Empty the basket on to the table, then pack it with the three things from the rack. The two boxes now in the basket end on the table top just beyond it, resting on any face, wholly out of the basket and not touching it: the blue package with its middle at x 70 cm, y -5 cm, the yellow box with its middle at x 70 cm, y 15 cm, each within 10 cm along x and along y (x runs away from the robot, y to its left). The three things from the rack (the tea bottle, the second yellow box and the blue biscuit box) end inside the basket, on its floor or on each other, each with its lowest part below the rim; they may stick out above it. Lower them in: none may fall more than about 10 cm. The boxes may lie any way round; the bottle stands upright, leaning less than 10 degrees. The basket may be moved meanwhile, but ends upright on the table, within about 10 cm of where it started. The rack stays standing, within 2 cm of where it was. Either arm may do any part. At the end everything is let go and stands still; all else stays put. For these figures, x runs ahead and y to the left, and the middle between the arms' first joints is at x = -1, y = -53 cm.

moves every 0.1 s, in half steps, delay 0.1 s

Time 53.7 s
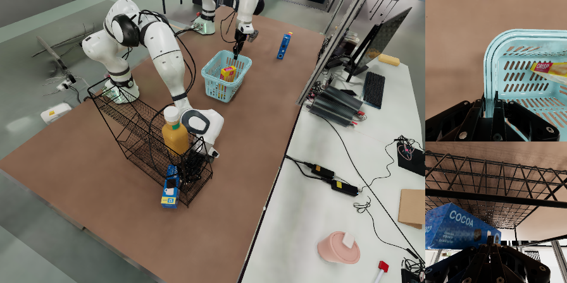C554 R486707330458559431587503450000e446596445 L559682549496600492454491412018e545579667

R524442591501500494540
R510438607504494495540
R467454610507484493540
R433470608509476495540
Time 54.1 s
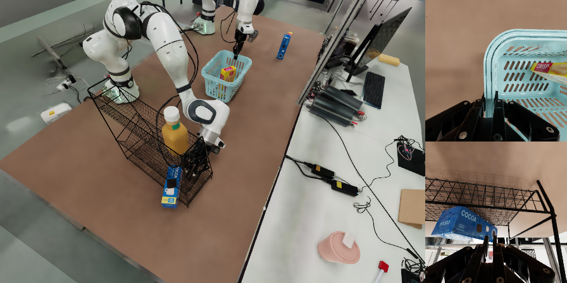C554 R492700341461559429589503454022e444589451 L559682549496600492454491412018e545579667

R412484601511470491540
R402494601513466490540
R415496588513472490540
R431496578511478491537
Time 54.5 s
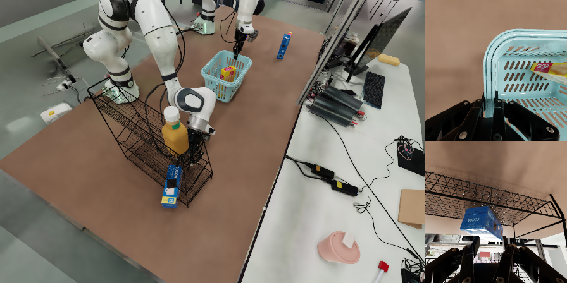C554 R484698349472561426594504467055e437578456 L559682549496600492454491412018e545579667

R456496558508488490527
R474498542506494491518
R486500527504498491508
R491502520504500491500
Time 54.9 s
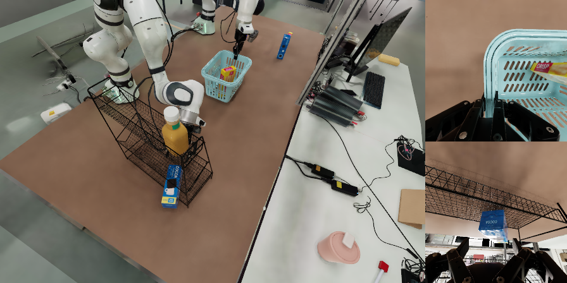C554 R478697356477563426596504474087e431572459 L559682549496600492454491412018e545579667

R493504516504500491500
R493504516505500492500
R493504516503500493500
R492504514503500493500
R490512504503500493500
R490522492503502493500
R489538474503504493500
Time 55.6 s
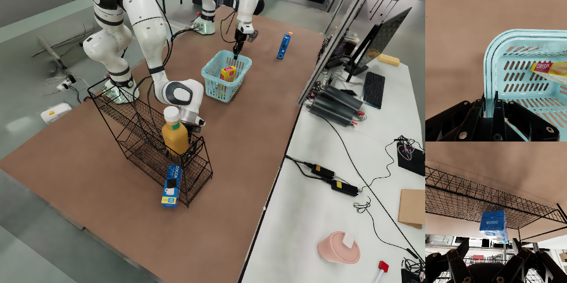C554 R478697356477563426596504474087e431572459 L559682549496600492454491412018e545579667

R488554458502506492500
R491564444502506492500
R493570436502506492500
R496566441502504492500
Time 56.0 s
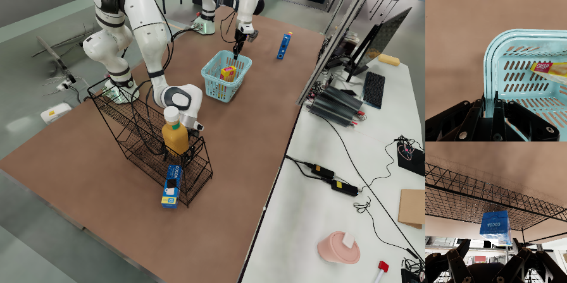C554 R475701351475564427596504471087e433574456 L559682549496600492454491412018e545579667

R499558449502502492500
R503540467502500492460
R506526482502500492460
R507514493500500493460
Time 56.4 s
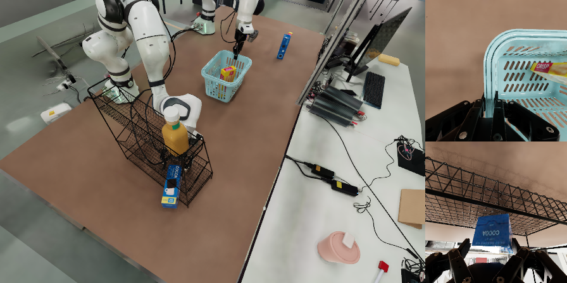C554 R474708345474564427595504470079e436580452 L559682549496600492454491412018e545579667

R506510499500500493460
R504510502500500493460
R500512504503500493460
R505502511503502493460
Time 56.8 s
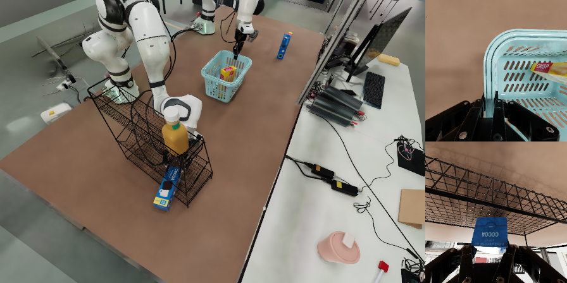C554 R475707344475564427595503470054e437580451 L559682549496600492454491412018e545579667

R511494517503502493460
R518478529505504492490
R523460540505508492490
R526446554507510493490
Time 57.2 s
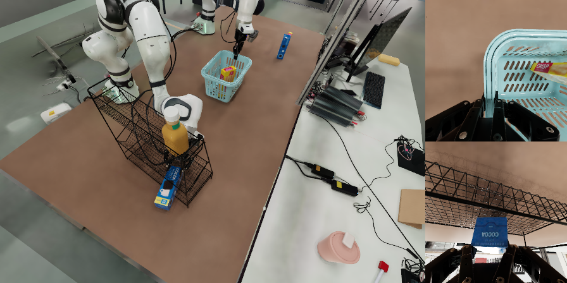C554 R477706345476565428595501469054e436579452 L559682549496600492454491412018e545579667

R525438562511510495490
R520440574516512495490
R515444580517512494490
R518446594520514495490
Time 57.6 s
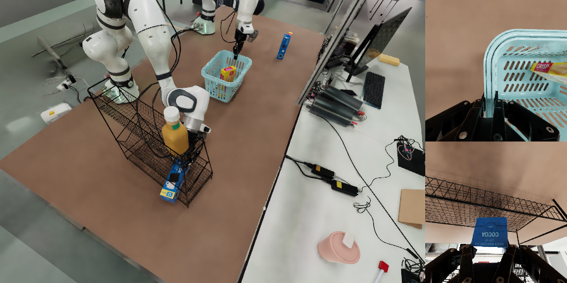C554 R483700352475568431594500465054e434576455 L559682549496600492454491412018e545579667

R523446606520514495490
R531444622520514495490
R537444632517514494490
R539434636519514493490
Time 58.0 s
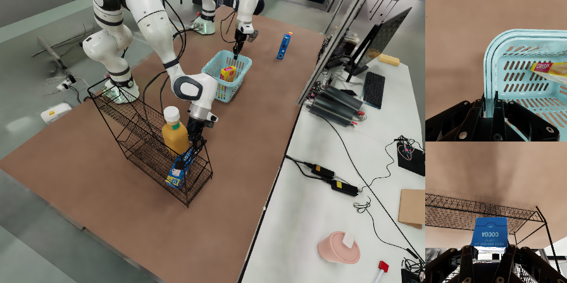C554 R491692367473576440591500458053e430570461 L559682549496600492454491412018e545579667

R539426636519514493490
R536408631523514491490
R535392622524514490490
R530390606523512488490
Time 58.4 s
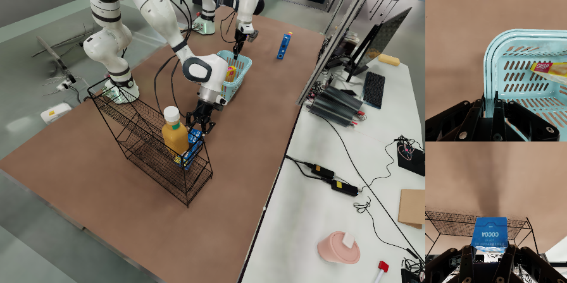C554 R500682387473582450588500452053e426566468 L559682549496600492454491412018e545579667

R528394591521510489490
R517420565518508491490
R510444546513506494490
R501470525508504497490
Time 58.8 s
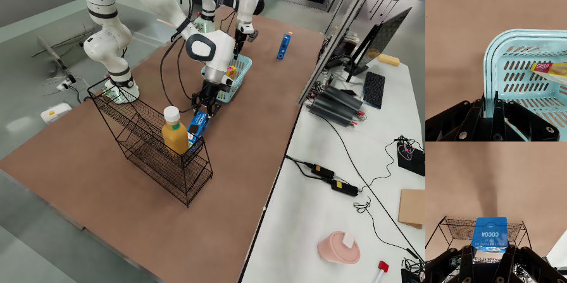C554 R504669397475587458586500449053e421562473 L559682549496600492454491412018e545579667

R497488514506504499490
R495494510
R495496508
R494494506
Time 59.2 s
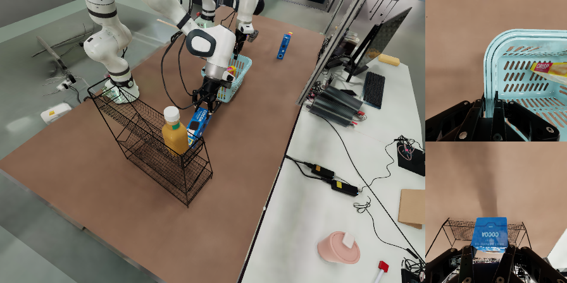C554 R505667399476588460585500448053e420561474 L559682549496600492454491412018e545579667

R496494505
R496494505
R496494505
R496484512506500499490
R498474520508500497490
R504444540516500492490
R508418559521500489490
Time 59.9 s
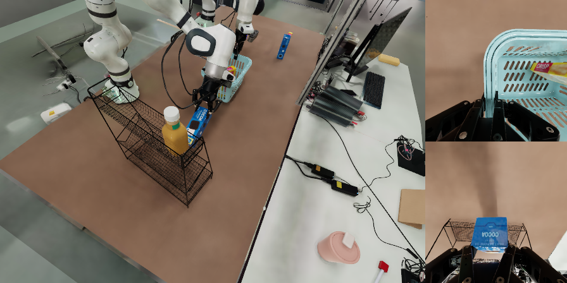C554 R505666401476590463585501448053e418560474 L559682549496600492454491412018e545579667

R512386580530498484490
R513364593535498481490
R513354605538498479490
R514354606538498479490
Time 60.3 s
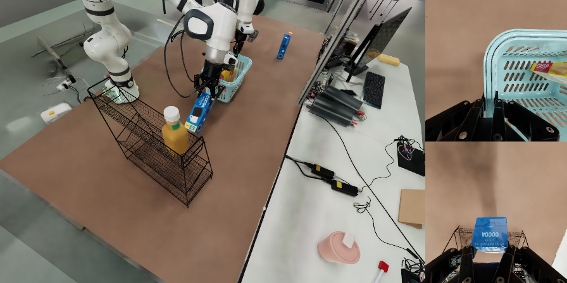C554 R508652412483596476585502448053e413558477 L559682549496600492454491412018e545579667

R519366615538496479490
R528380621540496480490
R538402634540496480490
R545418641540498480490
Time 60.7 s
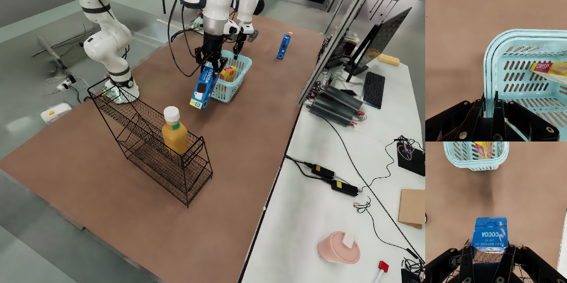C554 R511632430494600496586503450053e405556482 L559682549496600492454491412018e545579667

R552442649538498481490
R557456653538498481490
R559474656534500483490
R561486660534502483490
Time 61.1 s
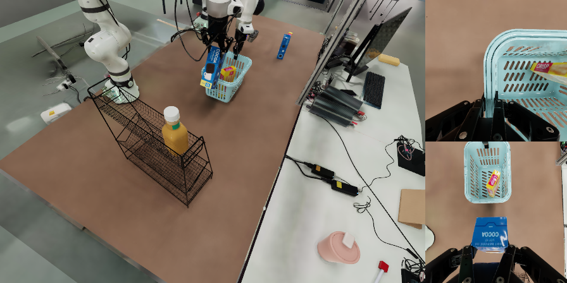C554 R520622456505598519589504454053e403555484 L559682549496600492454491412018e545579667

R564494660532504483490
R570498659531506481490
R572504658531508481490
R572506658532508483490
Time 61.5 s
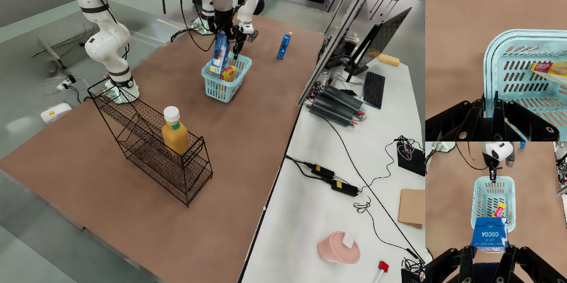C554 R528620479511594533590505457053e403555486 L559682549496600492454491412018e545579667

R573508655532508483490
R576510653532510483490
R572534639528510485490
R567556623526510489490
